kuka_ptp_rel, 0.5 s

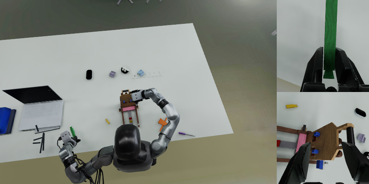R joints -100 -56 85 21 53 -8 54, 348 -7 195, 10 78 -62, 93 15 35, 49. L joints 38 60 55 -1 -74 61 -9, 116 422 55, 47 14 -87, 44 -89 9, 16. Camera 24 -35 1083, 38 -3 -93, -7 -100 0

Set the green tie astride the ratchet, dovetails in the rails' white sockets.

R: PTP_REL {A1 19.51, A2 -3.15, A3 -2.24, A4 3.77, A5 0.79, A6 -25.52, A7 0.76}
R: GRIP(49.7)
L: PTP_REL {A1 -1.43, A2 1.54, A3 -3.91, A4 -8.13, A5 -0.93, A6 -0.54, A7 -4.03}
L: GRIP(0.0)
